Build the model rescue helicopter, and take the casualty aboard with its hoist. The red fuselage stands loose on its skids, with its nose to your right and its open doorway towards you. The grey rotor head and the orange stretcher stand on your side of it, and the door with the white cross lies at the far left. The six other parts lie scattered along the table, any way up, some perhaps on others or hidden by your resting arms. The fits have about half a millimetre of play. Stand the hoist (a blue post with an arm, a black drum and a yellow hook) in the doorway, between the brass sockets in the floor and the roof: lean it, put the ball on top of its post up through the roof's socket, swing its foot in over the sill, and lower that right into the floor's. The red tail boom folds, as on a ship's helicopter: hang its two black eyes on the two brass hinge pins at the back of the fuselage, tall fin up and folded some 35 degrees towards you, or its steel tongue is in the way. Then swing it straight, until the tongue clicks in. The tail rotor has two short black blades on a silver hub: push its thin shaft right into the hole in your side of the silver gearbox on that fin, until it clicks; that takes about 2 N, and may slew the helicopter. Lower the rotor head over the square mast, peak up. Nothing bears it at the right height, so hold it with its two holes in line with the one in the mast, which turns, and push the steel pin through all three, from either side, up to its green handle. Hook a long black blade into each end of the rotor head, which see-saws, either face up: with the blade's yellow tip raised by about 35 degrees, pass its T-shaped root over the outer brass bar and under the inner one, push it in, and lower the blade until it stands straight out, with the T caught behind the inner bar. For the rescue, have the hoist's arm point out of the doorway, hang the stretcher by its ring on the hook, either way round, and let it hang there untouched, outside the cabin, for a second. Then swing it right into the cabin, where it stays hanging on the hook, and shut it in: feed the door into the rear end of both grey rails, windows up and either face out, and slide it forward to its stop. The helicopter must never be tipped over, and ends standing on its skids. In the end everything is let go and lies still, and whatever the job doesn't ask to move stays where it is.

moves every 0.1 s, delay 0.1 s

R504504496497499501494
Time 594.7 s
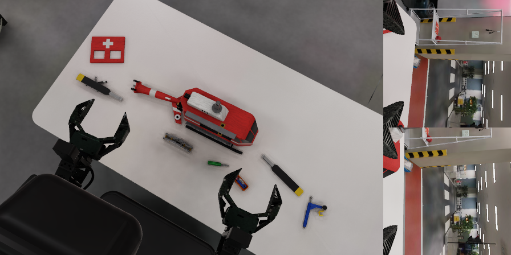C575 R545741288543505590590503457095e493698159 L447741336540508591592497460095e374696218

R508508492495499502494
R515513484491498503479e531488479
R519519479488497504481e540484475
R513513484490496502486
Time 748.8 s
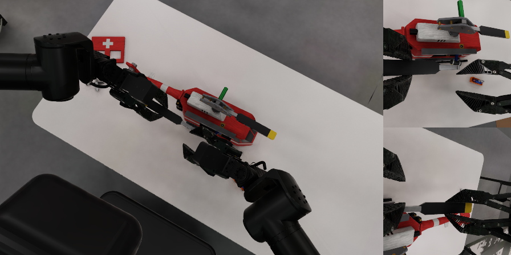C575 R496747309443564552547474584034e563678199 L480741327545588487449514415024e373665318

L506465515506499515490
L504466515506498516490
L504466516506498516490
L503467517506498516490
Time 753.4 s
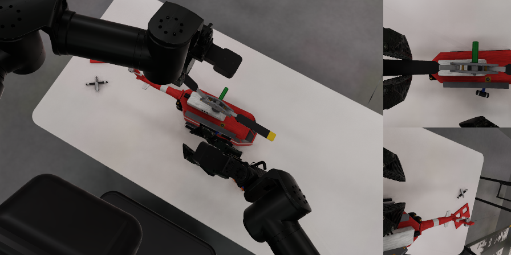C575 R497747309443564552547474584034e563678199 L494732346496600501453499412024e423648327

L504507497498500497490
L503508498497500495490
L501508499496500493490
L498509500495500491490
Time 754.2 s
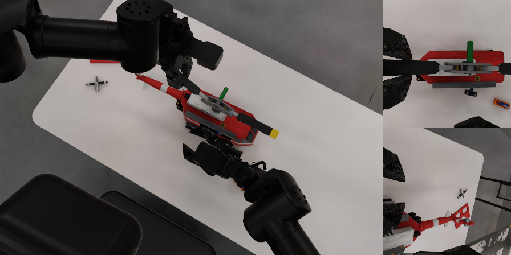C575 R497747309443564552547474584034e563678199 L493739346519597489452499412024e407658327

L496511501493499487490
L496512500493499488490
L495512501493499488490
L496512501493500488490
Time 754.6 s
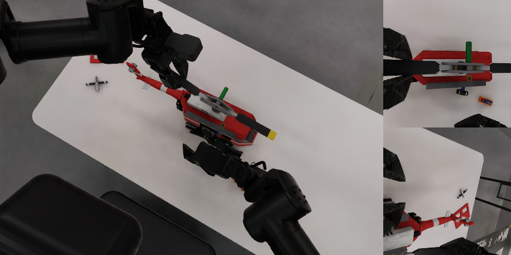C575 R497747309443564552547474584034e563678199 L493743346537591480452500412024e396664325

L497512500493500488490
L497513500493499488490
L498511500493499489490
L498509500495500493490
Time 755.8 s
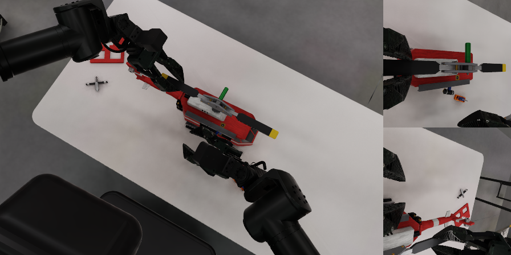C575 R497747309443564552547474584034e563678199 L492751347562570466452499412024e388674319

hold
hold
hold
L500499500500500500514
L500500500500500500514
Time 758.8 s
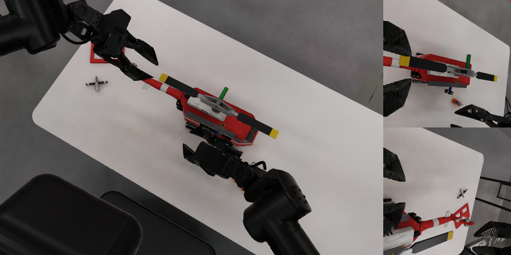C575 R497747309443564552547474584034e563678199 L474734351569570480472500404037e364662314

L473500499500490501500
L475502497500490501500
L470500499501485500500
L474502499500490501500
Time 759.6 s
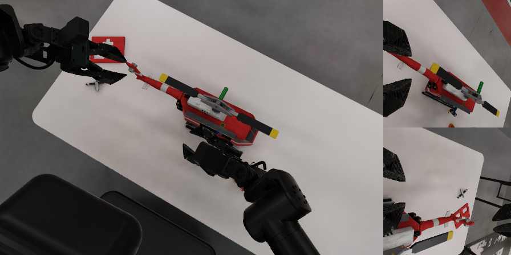C575 R497747309443564552547474584034e563678199 L454733353571569511513502401037e346648303

L487503494501483500500
L487503495501483500500
L487503495501483499500
L487502496500483499500
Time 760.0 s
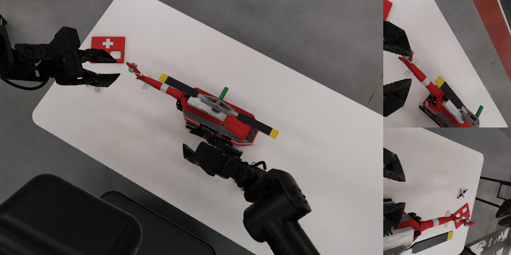C575 R497747309443564552547474584034e563678199 L449733353567568531538505408037e342642299

L487503495500483500500
L488502496501483499500
L489502495501483499500
L488503496500483500500
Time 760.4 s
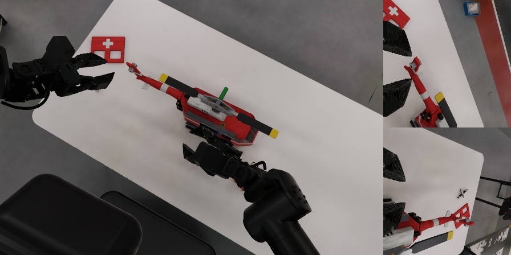C575 R497747309443564552547474584035e563678199 L443733354557566549561506421037e340640298

L489502496500483499500
L489502496501483499500
L489503494501483499500
L490503495501483498500
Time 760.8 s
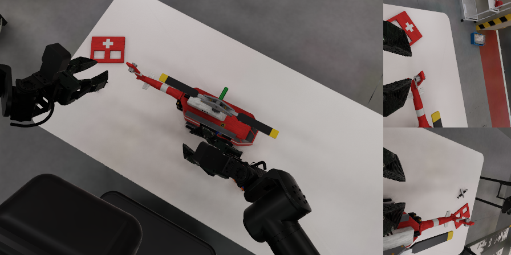C575 R497747309443564552547474584035e563678199 L438733354543564564580507440037e341642298

L490504495500483498500
L489505495500483499500
L490513496500483499500
L491523496500484499500
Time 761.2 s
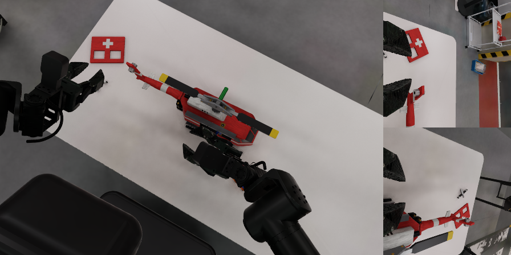C575 R497747309443564552547474584035e563678199 L433734354526562574593506463037e343650299

L491534496500487499500
L492539497500489499500e511541494
L492538497500490500500e511539492
L491537497500489500500
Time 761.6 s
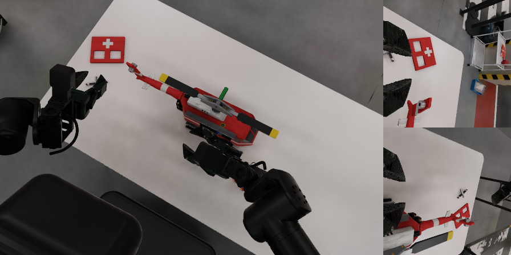C575 R497747309443564552547474584035e563678199 L430748354514560578598505479037e348665298

L492538498500490500500
L492538497500490500500
L491538498500490500500
L492538498500490500500
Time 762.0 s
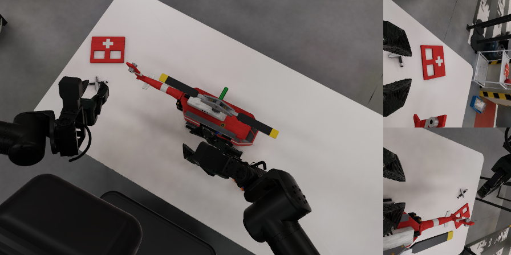C575 R497747309443564552547474584035e563678199 L428762354503560580600504494037e354678295

L491537498501490501500
L493534497501491500500
L494529497500493500500e514523483
L494523499500494500500e511518485
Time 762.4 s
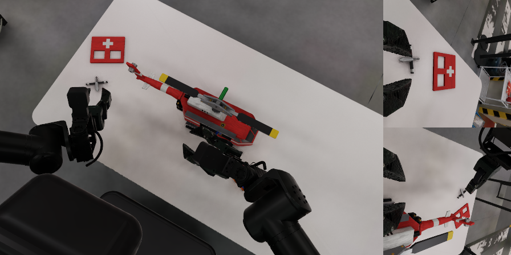C575 R497747309443564552547474584035e563678199 L425775353493559581600504506037e361688290

L494518500500495500500
L496514500500496500500
L498510500
L498508500500498500500
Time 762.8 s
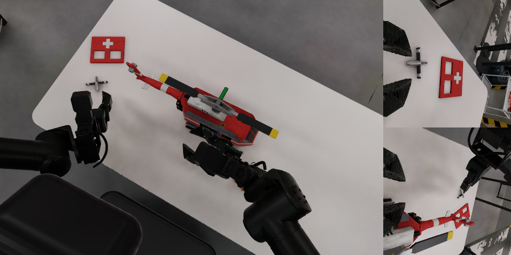C575 R497747309443564552547474584035e563678199 L424781353489559580599504511037e365693287

L497507500501497500500
L498508499
L498508499500498500500
L498508500500498500500
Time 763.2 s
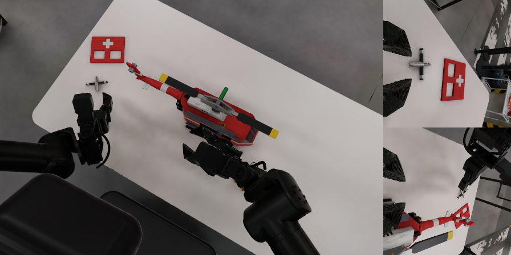C575 R497747309443564552547474584035e563678199 L423784353486558580599503515037e367696285

L499505500e503506492
L499502499e501504494
L498501499
hold
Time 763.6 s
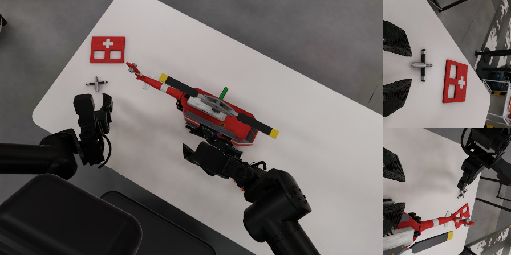C575 R497747309443564552547474584035e563678199 L423785353485558580599503516037e367697284

hold
L498503503
L497506506
L495511513
L496513516500501500500
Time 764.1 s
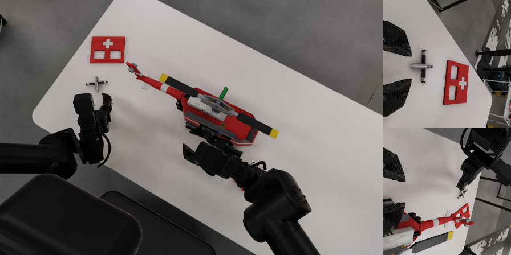C575 R497747309443564552547474584035e563678199 L422787355486559580599503515037e368697284

L496509513
L496507511
L498507510
L498506510
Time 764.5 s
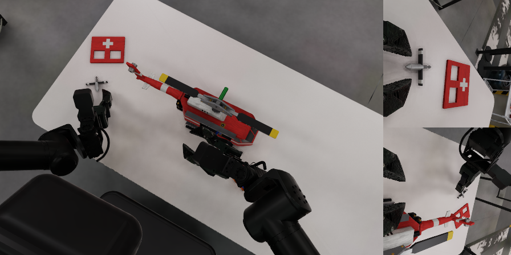C575 R497747309443564552547474584035e563678199 L421791360486559580599503515037e370698284

L499504506
L499503505
L499504506
L499504507
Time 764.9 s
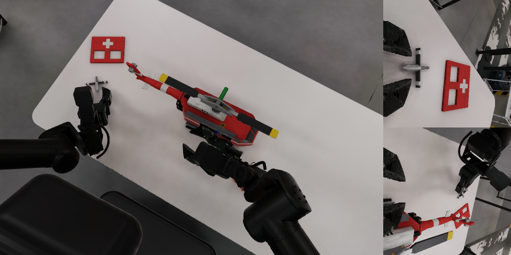C575 R497747309443564552547474584035e563678199 L420793362486559580599503515037e372699284

L499503505
L500502504
L500503504
L500502503
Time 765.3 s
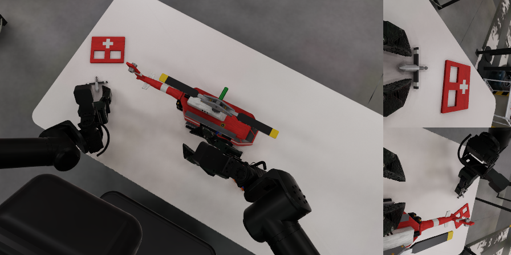C575 R497747309443564552547474584035e563678199 L420794364486558580599503515037e373699284

hold
hold
hold
L501500501500501500463
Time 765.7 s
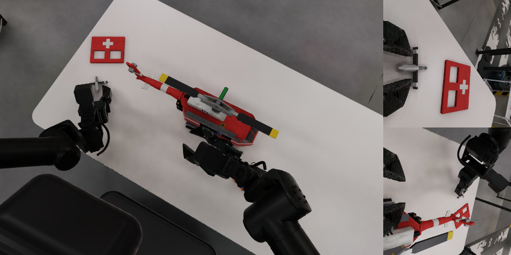C575 R497747309443564552547474584035e563678199 L420794364486558580599503515037e373699285

L500500501500501500463
L499500500500500500473
L499500499500500501488
L500500499500500501488
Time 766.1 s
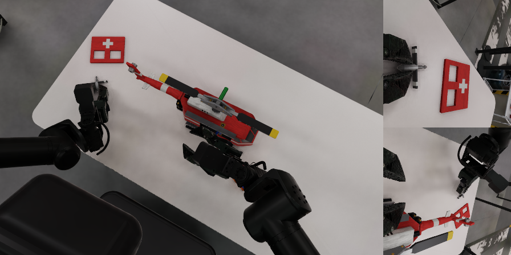C575 R497747309443564552547474584035e563678199 L420794365486558580599504514013e373699285

L501500499500500500488
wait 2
L500499500
L500497500
L500491500
L499486500
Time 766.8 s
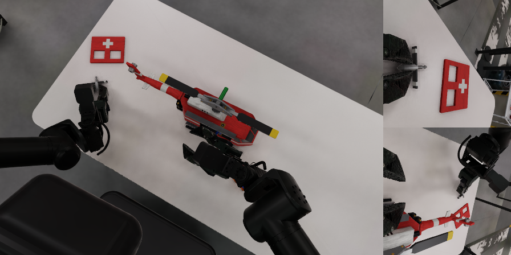C575 R497747309443564552547474584035e563678199 L420793364486558580599504515013e372698285

L500480501
L500476501
L501480501
L500485501
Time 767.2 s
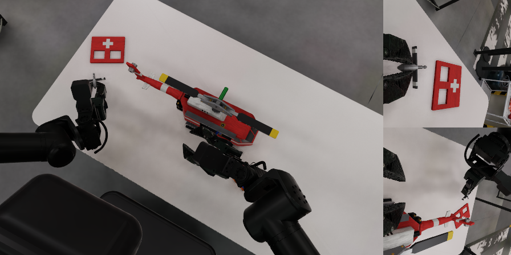C575 R497747309443564552547474584035e563678199 L420785364486558580599504514013e368695287

L500493501
L499497501
hold
hold
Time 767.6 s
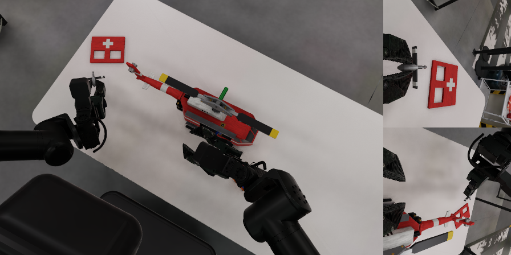C575 R497747309443564552547474584035e563678199 L420783364486558580599504514013e365693288

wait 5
L503497498500503500490
L507493496500505500490
L515486490500510500490
L521481486500514499490
L524477483500516499490
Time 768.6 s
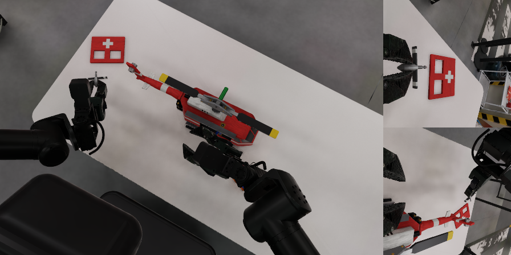C575 R497747309443564552547474584035e563678199 L425777361497558581600503502013e361689289

L525476482500517500490
L527476482499518499490
L527475483500517499490
L526473483500517499490
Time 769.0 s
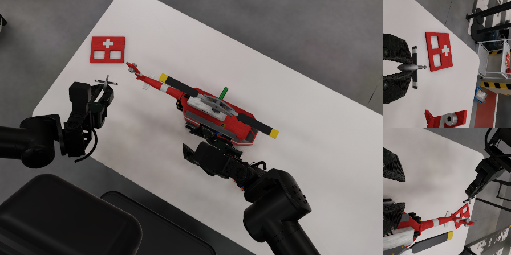C575 R497747309443564552547474584035e563678199 L435768354517558580597503478013e355681292

L527474482500517499490
L524476488501515500490
L523480491500514499490
L516487500500508499490
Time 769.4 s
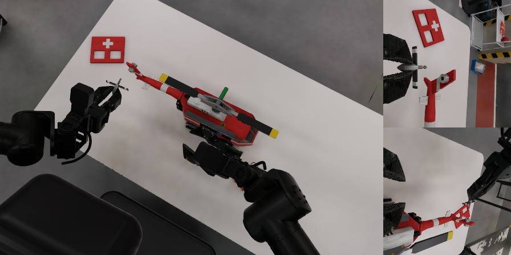C575 R497747309443564552547474584035e563678199 L446759348535558573590502456013e351675295

L509494506
L508496507500502500490
L507497507
L504497507e500502498
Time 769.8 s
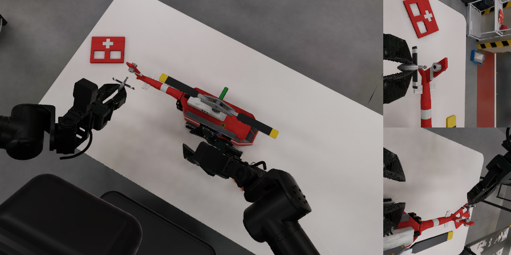C575 R497747309443564552547474584035e563678199 L448757350537559572588502453013e351673296

L503499506
L503501506
L502501505
L502500503
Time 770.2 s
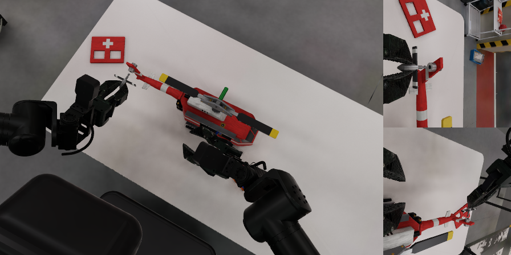C575 R497747309443564552547474584035e563678199 L449757352537559572588502453013e352674296

L501500502
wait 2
L501500502
L502500502
L502499503500499499490
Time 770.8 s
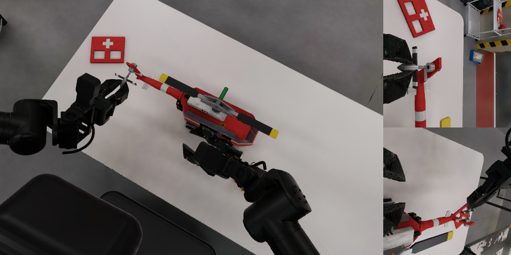C575 R497747309443564552547474584035e563678199 L450757353537559572588502453013e352674296

L502499504
L502500505500499499507
L503500505
L503500505500500500508
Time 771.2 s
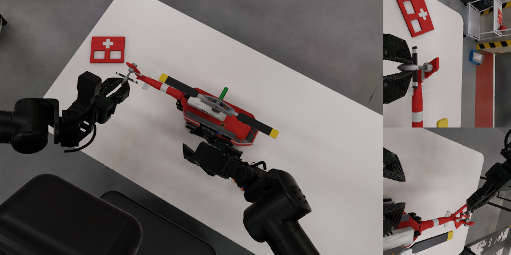C575 R497747309443564552547474584035e563678199 L451757354537558572589501454013e353675297

L502499505
L502499505
L503500505
L503500506
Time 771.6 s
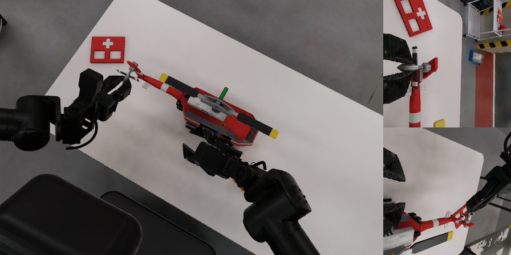C575 R497747309443564552547474584035e563678199 L452757356537558572589501454013e353675297

L503499505
L502499504
L501499503
hold
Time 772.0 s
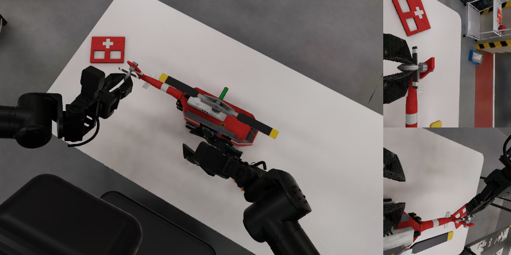C575 R497747309443564552547474584035e563678199 L452757358537558572589501454013e354676298

hold
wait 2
L500500501500500500514
L500500501500500500514
L500500500500500500511
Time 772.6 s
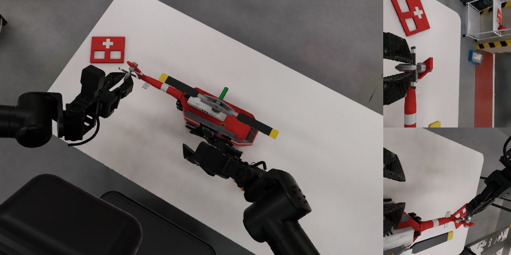C575 R497747309443564552547474584035e563678199 L452756358537558572589501454022e354676298

L500501499500500500505
hold
hold
hold
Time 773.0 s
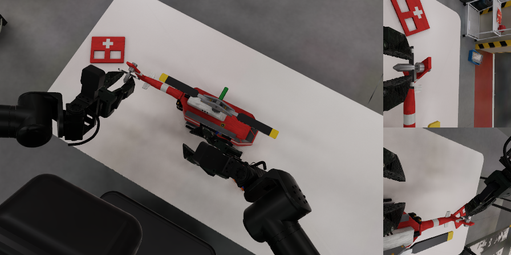C575 R497747309443564552547474584035e563678199 L452756358537558573589501454027e354675298

hold
L499499498
L498498496
L495492490
L493488485
L494484486500505501500
L496483488499510501500
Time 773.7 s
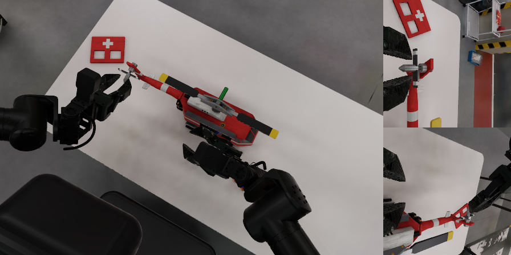C575 R497747309443564552547474584035e563678199 L450752353538558572588501452027e351670298

L498482497499514501500
L500482503500516502500
L500485508501517502512
L501490508500518502512
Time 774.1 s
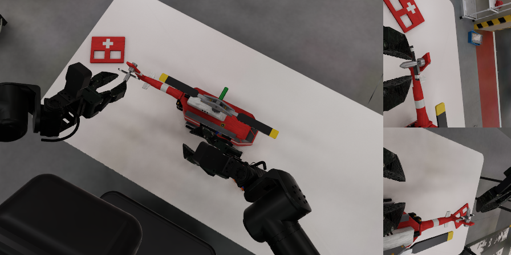C575 R497747309443564552547474584035e563678199 L451747352553560560574502433029e346660299

L499495509500517502525
L499496510501517502520
L499498509501517502529
L499498510501517502521
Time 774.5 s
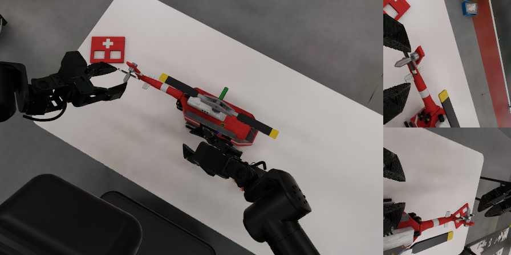C575 R497747309443564552547474584035e563678199 L451746353565562543553502416056e344654300

L499498510500517502528
L499498511500517502520
L500497511501517502519
L501497510501517502511
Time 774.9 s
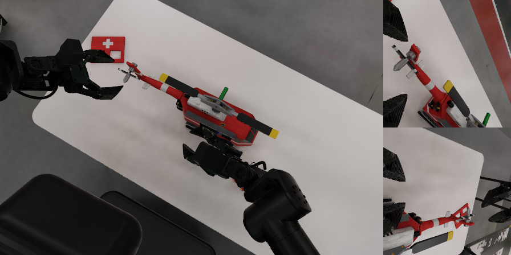C575 R497747309443564552547474584035e563678199 L451746355573564524529503404085e345653301

L501497510500517502506
L501497510500517501500
L501497511500516501500
L501498510500516501500
